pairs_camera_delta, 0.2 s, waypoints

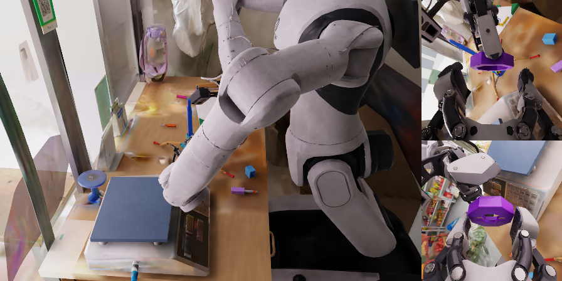R 2 4 1063, -43 80 -42, -45 21 87, 68. L -12 16 1045, 21 -36 91, 65 75 14, 80. Camera 825, 0 -82 -58

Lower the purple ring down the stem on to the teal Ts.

R: position x=+0 y=+0 z=+0 rotation rx=+0.6 ry=+0.0 rz=-0.4 grip=-19 | L: position x=+1 y=-2 z=+4 rotation rx=+0.1 ry=+0.0 rz=+0.1 grip=+1
